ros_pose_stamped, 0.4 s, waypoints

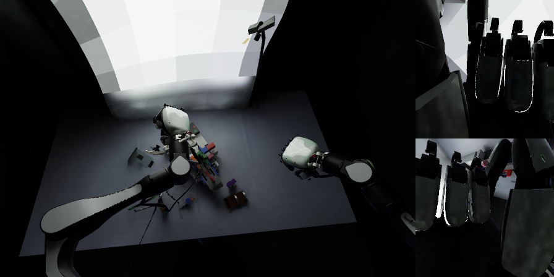R 355 -313 196, -39 44 -81, -84 -53 12, 7, tips 51 89 62, 56 59 68, 21 75 0, 32 74 -16, 44 72 -32. L 546 118 236, 36 8 -93, 93 -13 35, 39, tips 36 -105 68, 39 -44 76, 15 -76 5, 30 -74 -7, 46 -73 -20. Camera 135 9 953, 45 -5 -89, -11 -99 0
right_pose: {position: {x: 0.3545, y: -0.3134, z: 0.1958}, orientation: {x: -0.824, y: 0.476, z: 0.291, w: 0.097}}
right_gripper: {position: 0.0065}
right_thumb: {thumb_x: 0.0510, thumb_y: 0.0887, thumb_z: 0.0620}
right_index: {index_x: 0.0558, index_y: 0.0593, index_z: 0.0676}
right_middle: {middle_x: 0.0209, middle_y: 0.0752, middle_z: 0.0001}
right_ring: {ring_x: 0.0320, ring_y: 0.0740, ring_z: -0.0158}
right_little: {little_x: 0.0439, little_y: 0.0723, little_z: -0.0323}
left_pose: {position: {x: 0.5456, y: 0.1180, z: 0.2364}, orientation: {x: 0.733, y: 0.653, z: 0.165, w: 0.093}}
left_gripper: {position: 0.0385}
left_thumb: {thumb_x: 0.0364, thumb_y: -0.1048, thumb_z: 0.0684}
left_index: {index_x: 0.0395, index_y: -0.0444, index_z: 0.0756}
left_middle: {middle_x: 0.0155, middle_y: -0.0756, middle_z: 0.0047}
left_ring: {ring_x: 0.0305, ring_y: -0.0744, ring_z: -0.0071}
left_little: {little_x: 0.0458, little_y: -0.0729, little_z: -0.0197}

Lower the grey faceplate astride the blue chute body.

right_pose: {position: {x: 0.3546, y: -0.3134, z: 0.1957}, orientation: {x: -0.824, y: 0.477, z: 0.290, w: 0.097}}
right_gripper: {position: 0.0052}
right_thumb: {thumb_x: 0.0510, thumb_y: 0.0892, thumb_z: 0.0623}
right_index: {index_x: 0.0559, index_y: 0.0588, index_z: 0.0678}
left_pose: {position: {x: 0.4938, y: 0.0481, z: 0.2514}, orientation: {x: 0.834, y: 0.464, z: 0.298, w: 0.009}}
left_gripper: {position: 0.0000}
left_middle: {middle_x: 0.0155, middle_y: -0.0756, middle_z: 0.0048}
